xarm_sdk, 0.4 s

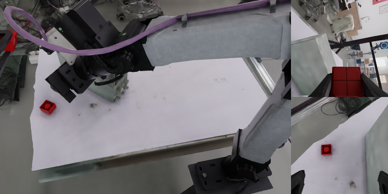R 270 78 168, 45 53 -72, 76 -64 0, 89. L 297 184 255, 82 -54 -18, -1 -33 94, 30. Camera -80 8 569, 53 -21 -82, -21 -97 11
right.set_servo_cartesian([270.1, 77.9, 167.7, 180.0, -44.0, 49.9])
right.set_gripper_position(846)
left.set_servo_cartesian([296.5, 183.8, 255.1, 100.5, -16.0, 53.6])
left.set_gripper_position(287)

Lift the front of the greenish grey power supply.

right.set_servo_cartesian([314.5, -7.1, 221.7, 179.7, -40.5, 49.4])
right.set_gripper_position(850)
left.set_servo_cartesian([276.0, 120.8, 190.9, 113.9, -40.9, 35.9])
left.set_gripper_position(132)
